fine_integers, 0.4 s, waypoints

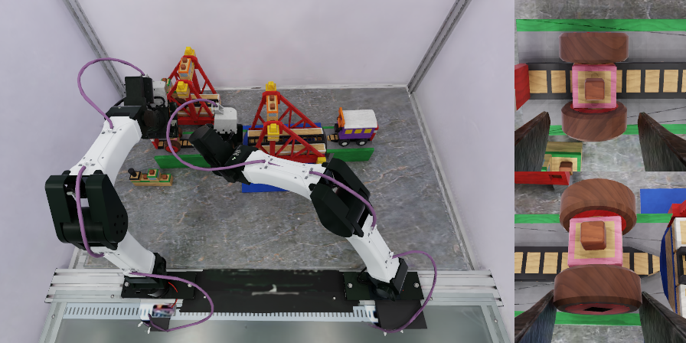R 399 132 139, 91 9 -41, 5 -99 -10, 51. L 424 311 149, 62 1 -79, 2 -100 1, 55. Camera -110 4 850, 49 3 -87, 1 -100 -3
39917,13180,13857,-25485,219,-16361,5127,42388,31065,14917,29669,386,10294,5466

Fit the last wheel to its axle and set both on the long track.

40415,14798,13572,-24425,1148,-16948,3742,42369,31064,14927,29666,390,10311,5502
